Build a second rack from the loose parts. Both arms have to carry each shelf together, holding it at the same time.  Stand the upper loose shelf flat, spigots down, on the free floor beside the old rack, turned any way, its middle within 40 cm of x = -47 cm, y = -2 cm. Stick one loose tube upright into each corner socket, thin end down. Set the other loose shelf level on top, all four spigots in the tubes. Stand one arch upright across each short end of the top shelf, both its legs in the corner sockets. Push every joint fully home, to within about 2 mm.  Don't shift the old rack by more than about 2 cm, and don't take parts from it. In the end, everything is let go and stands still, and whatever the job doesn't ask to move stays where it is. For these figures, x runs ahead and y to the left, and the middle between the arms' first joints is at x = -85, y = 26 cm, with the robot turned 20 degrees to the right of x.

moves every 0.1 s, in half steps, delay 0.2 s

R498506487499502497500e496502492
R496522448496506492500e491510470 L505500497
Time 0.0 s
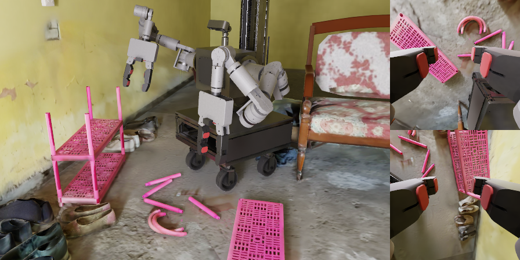C520 R409620773476596483405481525106e417555842 L521661604494600501444496583106e572599589

R490550402494514487500e482522439 L505500497
R486584361492520485500e477540410
R485622333493524483500e478560388
R489662320495528484500e487584372
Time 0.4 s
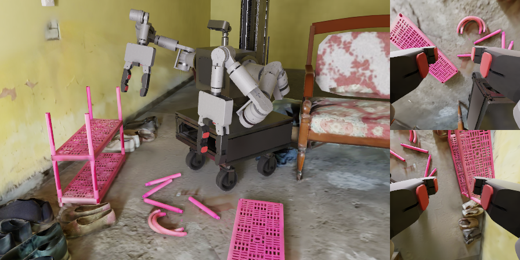C520 R407628759480596482406487532106e415559833 L521661604494600501444495583106e572599589

R498702320496530486500e500604363
R515732330499528491500e521622366
R538750350500524494500e542634371
R565754372499518497500e563636386
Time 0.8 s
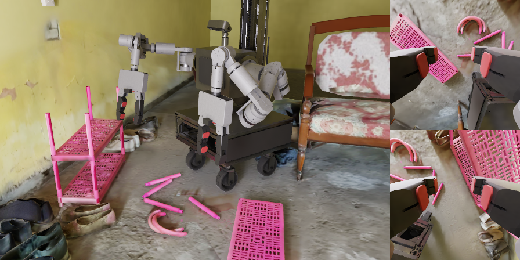C520 R405665723486597482414497551106e414578808 L521661604494600501444496583106e572599589

R587740394498512499500e580630402
R604714414497506501500e590618418
R611676431495502503500e593598436
R608636447e584576454
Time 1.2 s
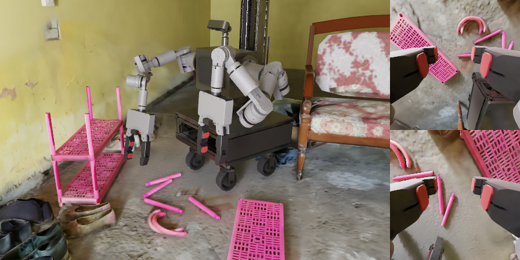C520 R420716698485597483421499561106e427604786 L521661604494600501444496583106e572599589

R586594461496498501500e567552467
R552552475e539528483
R518518491e515508494
hold
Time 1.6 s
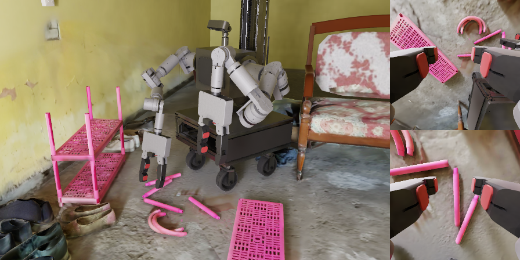C520 R440742688485597480420500560106e442619776 L521661604494600501444496583106e572599589

R494500500
R494500500
R495500503
R496498501
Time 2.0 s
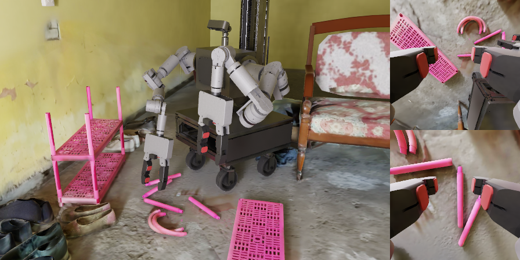C520 R442743687485597480420500560106e444620775 L521661604494600501444496583106e572599589

R496500501
R494500500
R493500502
R496500501
R496498501
R496498501
R496500501
R494500500
R494500500
R496500501
R496498501
R494498500
R496500501
R496500501
R495500503
R496500501
R494500500
R494498500
R496498501
R496500501
R490504505500500500500
R482510511500498500500
R479512512500496500500
R481510513
R487506508
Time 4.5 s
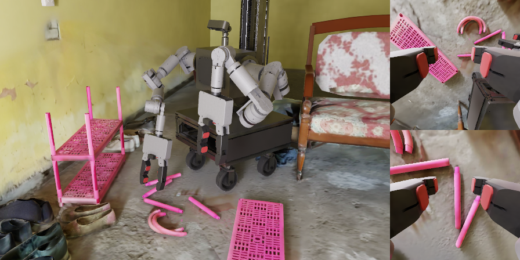C520 R439744688484597480420499559106e443621777 L521661604494600501444496583106e572599589

R490508505
R496512501
R496508501
R495508503
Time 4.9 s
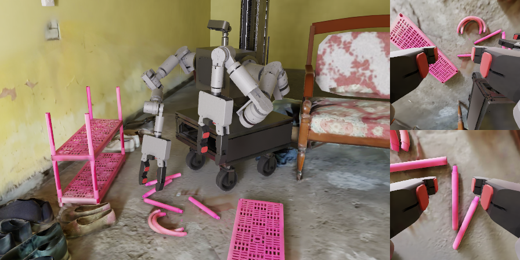C520 R438746689485597479419500558106e442622778 L521661604494600501444496583106e572599589

R496508501
R496508501
R494508500
R494508500
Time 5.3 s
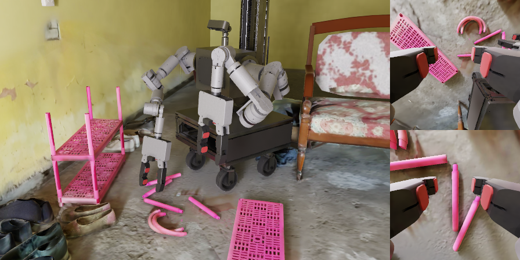C520 R438748690485597479419500558106e442622778 L521661604494600501444496583106e572599589

R494508500e504512506
R496506501e504512506
R495506503
R496504501
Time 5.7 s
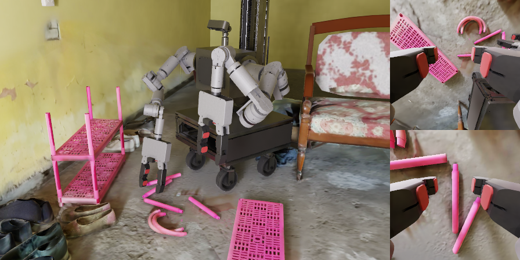C520 R438750689485597479419500558106e444624778 L521661604494600501444496583106e572599589

R496504501
R493504502
R494504500
R496504501
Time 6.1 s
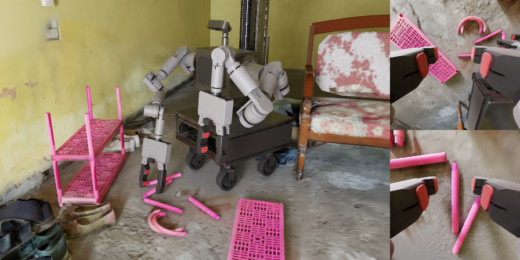C520 R438751690485597479419500558106e444625778 L521661604494600501444496583106e572599589

R496504501
R496504501
R494504500
R496506501
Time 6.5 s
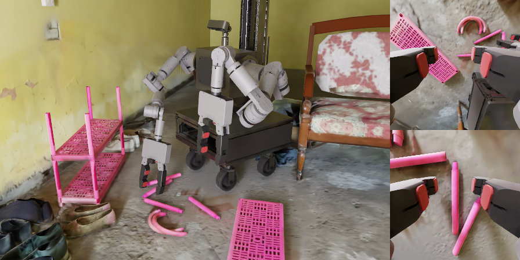C520 R438752690485597479419500558106e445625778 L521661604494600501444496583106e572599589

R496504501
R496504501
R494502500
R493500502
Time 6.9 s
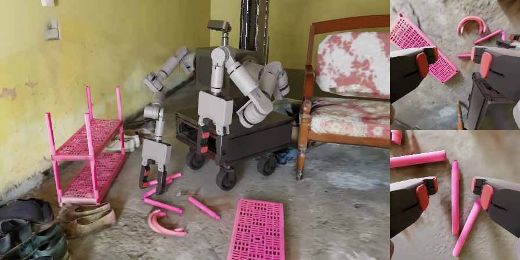C520 R438753690485597479419500558106e445625778 L521661604494600501444496583106e572599589

R496500501
R496500501
R493500502
R494500500
R496500501
R495498503
R496498501
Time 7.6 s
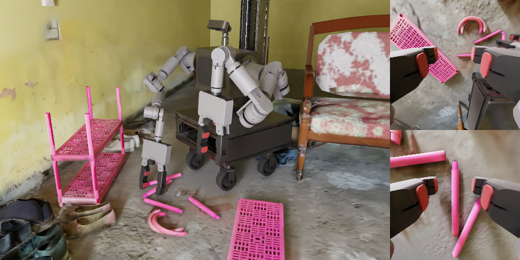C520 R438753690485597479419500558106e445625778 L521661604494600501444496583106e572599589

R494500500
R494500500
R495500503
R495500503e498506506
R494500500
R494500500
R493498502
R495500503
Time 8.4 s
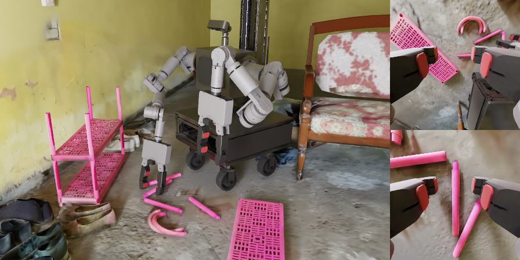C520 R438753689485597479419500558106e446626778 L521661604494600501444496583106e572599589

R495500503
R494500500
R494500500
R496500501
R495500503
R493498502
R493500502
R496500501
R496502501
R496502501
R493504502
R493504502
R494504500
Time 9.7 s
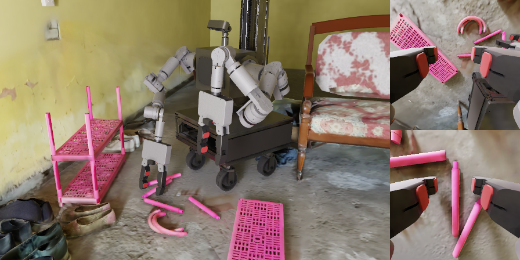C520 R438753690485597479419500558106e446626778 L521661604494600501444496583106e572599589

R496502501
R496502501
R496504501
R496504501
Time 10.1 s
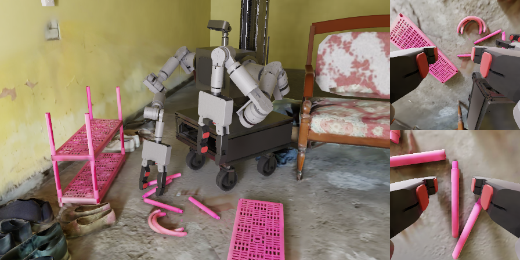C520 R438754690485597479419500558106e446626778 L521661604494600501444496583106e572599589

R495504503
R493504502
R494504500
R496502501
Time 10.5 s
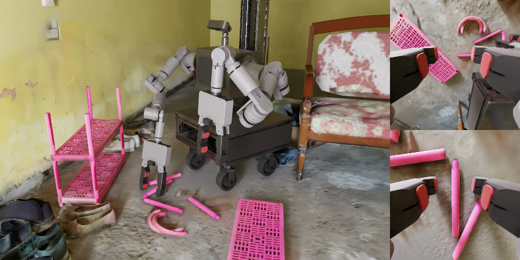C520 R438755690485597479419500558106e447627778 L521661604494600501444496583106e572599589

R500500500
hold
hold
hold
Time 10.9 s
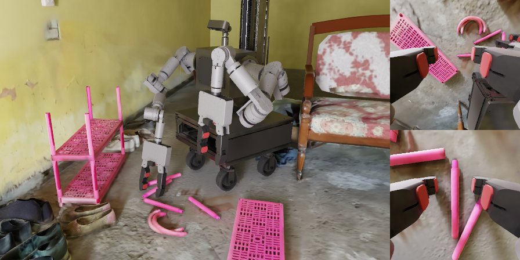C520 R438755690484597479419499558106e447627778 L521661604494600501444496583106e572599589

R496500501500500500479
R498500499500500500479
R497502501500500500489
R497504501500500500474
R498504499500500500494
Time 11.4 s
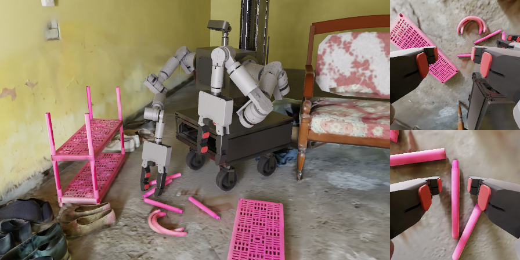C520 R438755689485597479419500558066e447627778 L521661604494600501444496583106e572599589

R498506499500500500476
R498504499500500500481
R499504502500500500495
R497506501500500500491
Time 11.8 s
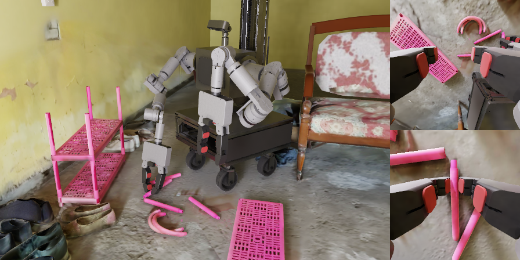C520 R438756689485597479419500558030e447627778 L521661604494600501444496583106e572599589

R497506501
R497504501500500500496
R498504499
R497484501
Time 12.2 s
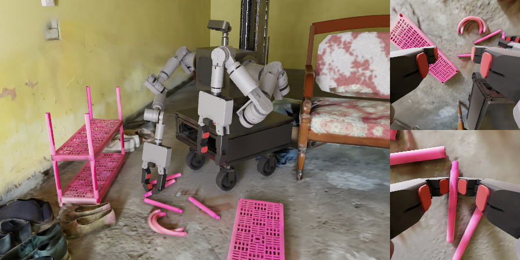C520 R439757689485597479419500558005e447627778 L521661604494600501444496583106e572599589

R497462501
R497426501e473488512
R496398501e465476512
R496436501
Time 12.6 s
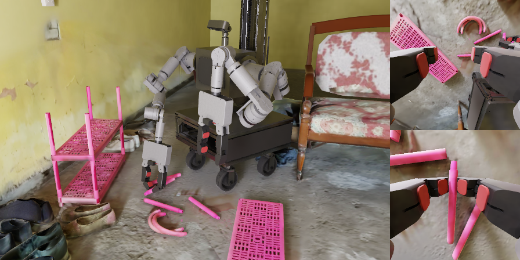C520 R439752690485597479418500558003e446626779 L521661604494600501444496583106e572599589

R493482502
hold
hold
hold
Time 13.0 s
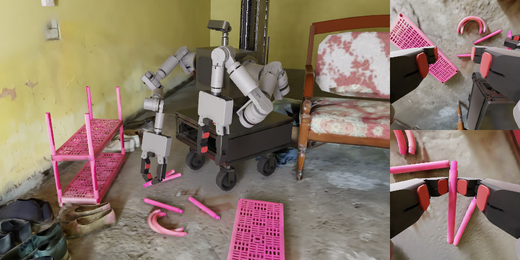C520 R439741688485596478418500557003e442624780 L521661604494600501444496583106e572599589

hold
R491500501499498502498e494500504
R465498503496492505498e481498519
R432496507494482513498e462496538
R408494518494474519498e445492558
R396494534493466521498e435486576
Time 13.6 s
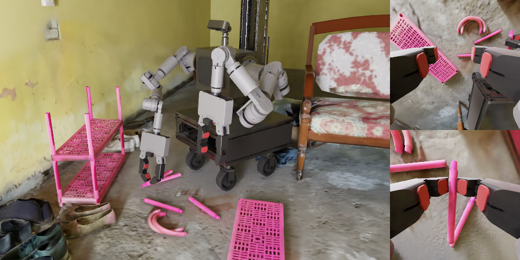C520 R434741690483596477416498554003e438623784 L521661604494600501444496583106e572599589

R397492553494458523498e426478598
R406494577497454522498e427468613
R432496600500452521498e434460626
R458498623501452517498e445452636
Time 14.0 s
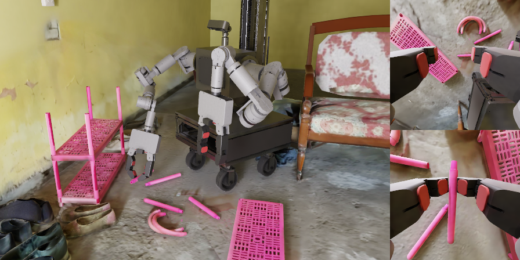C520 R414740698476591466405486529003e426620800 L521661604494600501444496583106e572599589

R491500638503452511498e459444640
R521498650504456506498e475440641
R549492646502462501498e491440636
R571486637501468498498e505440628
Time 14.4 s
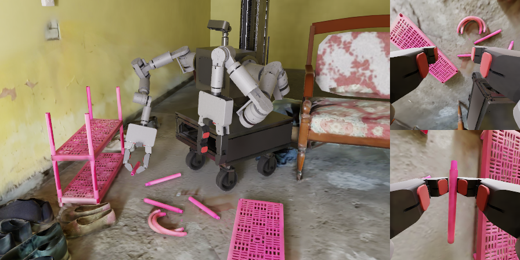C520 R409739724480589459403476494003e415610828 L521661604494600501444496583106e572599589

R582478622497474495498e517444615
R585472599496478492498e524450600
R576472575496484492498e526460580
R562474548496490494498e521472557
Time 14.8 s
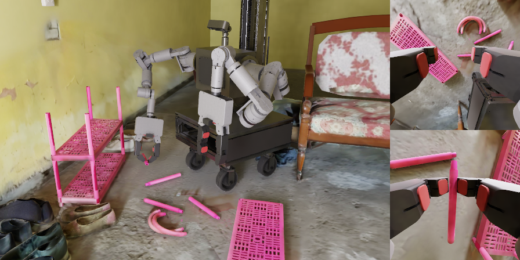C520 R424736751492589456407478472003e416598853 L521661604494600501444496583106e572599589

R536482526497496497498e514482534
R513494511e506492513
hold
hold
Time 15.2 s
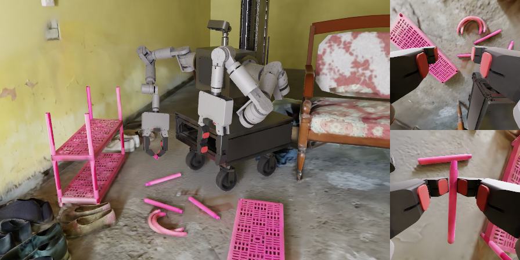C520 R436732760499589454408481466003e420593864 L521661604494600501444496583106e572599589

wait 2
R503510522501496503498e505498510
R519540590510486508498e515492530
R544570674520472511498e529482552
R585584749529460509498e544472571
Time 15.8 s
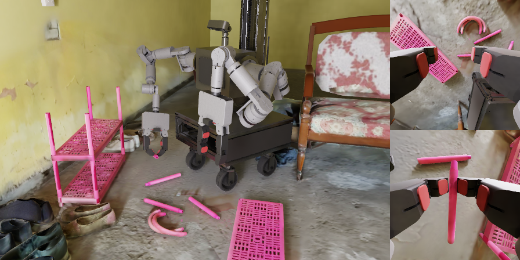C520 R436733763498589454409479464003e421592866 L521661604494600501444496583106e572599589

R630570786530450504498e555462577
R671540794528444497498e562452575
R611512669514468496498e537470542
R619492650511470493498e535468535
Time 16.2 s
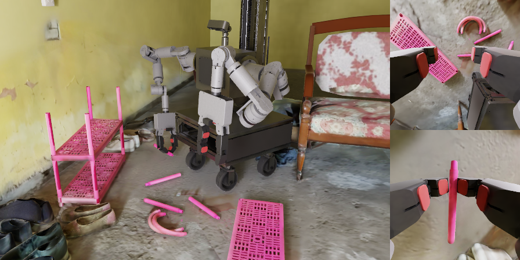C520 R457748815506596473427486433003e429586879 L521661604494600501444496583106e572599589

R662472675513460487498e546458540
R673458674514464483498e545456536
R609466599506480489498e527470519
R542486533499492496498e512488508
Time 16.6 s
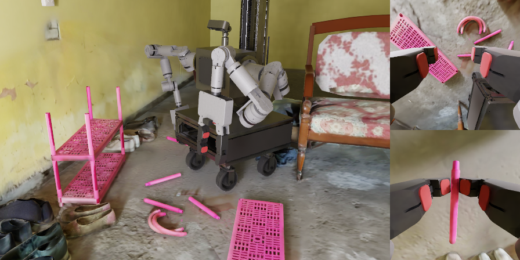C520 R488745853519597486446499416003e438578888 L521661604494600501444496583106e572599589

R506498506
hold
hold
hold
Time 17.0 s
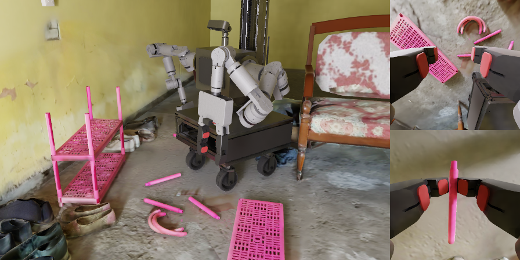C520 R498742859523596487452500412003e441575890 L521661604494600501444496583106e572599589

R499504502e497504497
R496516507502498501498e486516491
R494530511e478534484
R498540508e476546482
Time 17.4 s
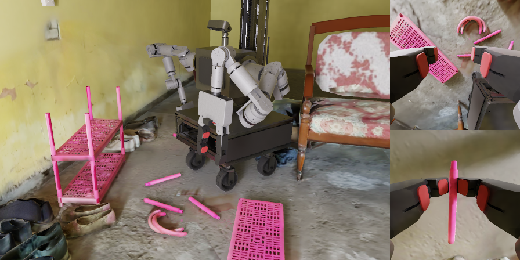C520 R497743859523597487452500412003e440576889 L521661604494600501444496583106e572599589

R504544499e482552484
R511540491e491548489
R511526493498502499498e497534495
R507510498e499512497
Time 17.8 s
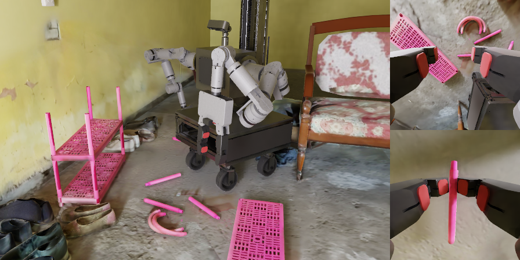C520 R497751860522597488452500412003e437584886 L521661604494600501444496583106e572599589

hold
hold
hold
hold
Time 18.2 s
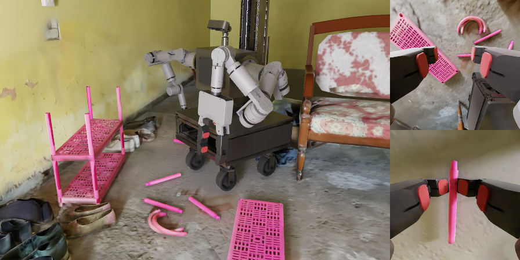C520 R497753859522597487451499413003e436588886 L521661604494600501444496583106e572599589

R500500500500500500540
R500498500500500500540
R500498500500500500540
R500498500500500500540
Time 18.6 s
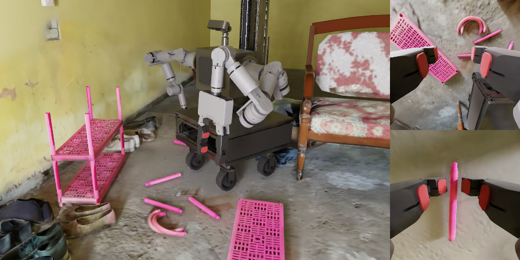C520 R498753859522597487451499413035e436588886 L521661604494600501444496583106e572599589

R500498500500500500540
R500498500500498500526
R500498500500498500511
hold
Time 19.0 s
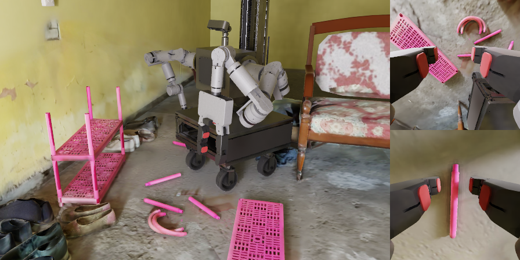C520 R498753859522597487452500412100e436587886 L521661604494600501444496583106e572599589

R498468499
R498436499
R498420499
R495418496
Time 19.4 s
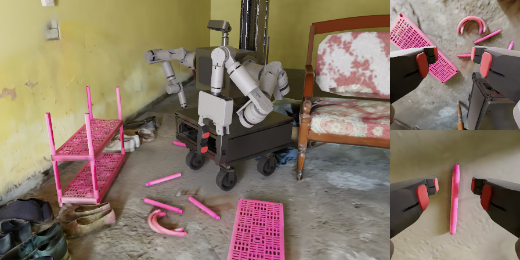C520 R497748860523597488453500412106e438583887 L521661604494600501444496583106e572599589

R496448494e560430522
R489474509e529460507
R493494508
hold
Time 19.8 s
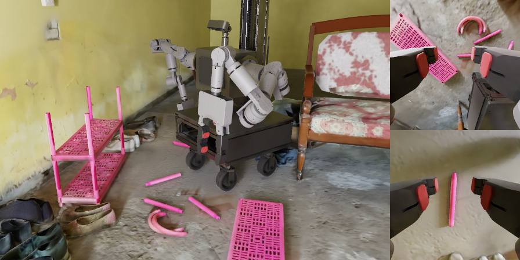C520 R498736858523596487453499412106e448568893 L521661604494600501444496583106e572599589

hold
hold
hold
R496504492e498506499
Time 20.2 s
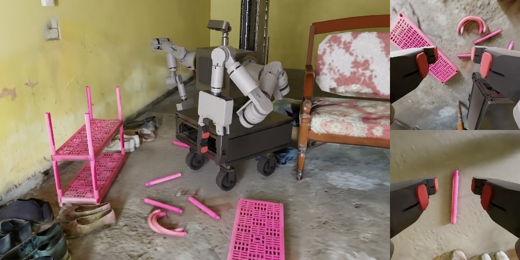C520 R497736860523597488452500412106e449567893 L521661604494600501444496583106e572599589

R488516465496492499500e484526497
R474528431492480498500e468550489
R463534400490472499500e452568480
R453532380489464501500e438576465
R450522374489458501500e427576447
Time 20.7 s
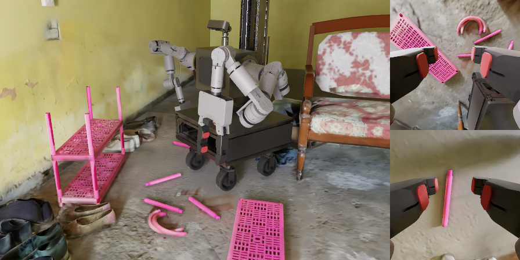C520 R493740850524596487461497408106e444573891 L521661604494600501444496583106e572599589

R433510371490452505500e420562428
R433496377493452508500e424548416
R437486397497454510500e432532413
R443480418497460510500e443514416
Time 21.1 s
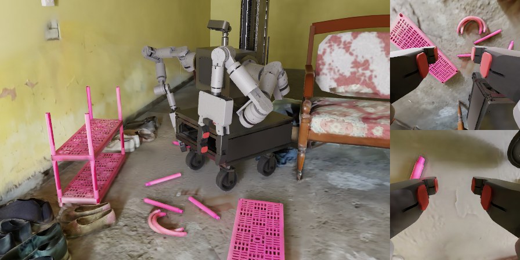C520 R482744825526596488490490401106e430587880 L521661604494600501444496583106e572599589

R456480441499468510500e458504434
R474486469500480506500e476502458
R487496489501492503500e491500482
R499498497
